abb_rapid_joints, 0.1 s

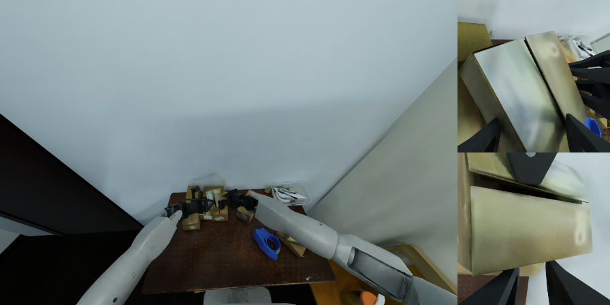R joints -29 -30 64 93 23 -14 29, 540 88 211, 42 64 -64, 75 16 64, 24. L joints -6 40 -19 -101 68 36 8, 507 170 221, 51 -68 -53, -31 -72 62, 57. Torso joints -100. Base. Camera 156 61 932, 74 0 -67, 0 -100 0
T_ROB_R: MoveAbsJ [-28.9,-30.2,64.1,92.8,23.2,-14.3,28.5], vmax, fine, tool0;
T_ROB_R: g_MoveTo 24.4;
T_ROB_L: MoveAbsJ [-6.0,39.9,-19.5,-101.4,68.1,36.0,8.1], vmax, fine, tool0;
T_ROB_L: g_MoveTo 56.6;
Set_torso [-100.0];
Set_base [0.0,0.0,0.0];

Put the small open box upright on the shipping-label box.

T_ROB_R: MoveAbsJ [-26.4,-33.3,63.0,96.3,22.8,-16.4,27.0], vmax, fine, tool0;
T_ROB_R: g_MoveTo 23.7;
T_ROB_L: MoveAbsJ [-5.0,39.0,-21.6,-102.2,67.1,36.9,7.5], vmax, fine, tool0;
T_ROB_L: g_MoveTo 55.9;
